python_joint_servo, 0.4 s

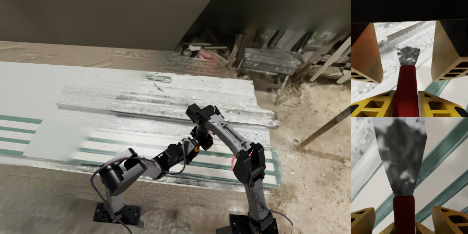R joints 37 128 120 -84 2 87, 341 -58 108, -1 -5 -100, -76 -65 4, 55. L joints -46 106 37 53 4 1, 319 -34 99, 62 -74 -26, -77 -64 0, 20. Camera -86 48 951, 56 3 -83, 8 -100 1
right.servo_j([0.650, 2.230, 2.094, -1.475, 0.043, 1.522])
right.gripper.move(0.055)
left.servo_j([-0.800, 1.851, 0.651, 0.931, 0.076, 0.012])
left.gripper.move(0.020)

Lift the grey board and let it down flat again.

right.servo_j([0.437, 2.037, 1.965, -1.324, -0.089, 1.454])
left.servo_j([-0.800, 1.851, 0.651, 0.932, 0.076, 0.012])
left.gripper.move(0.000)
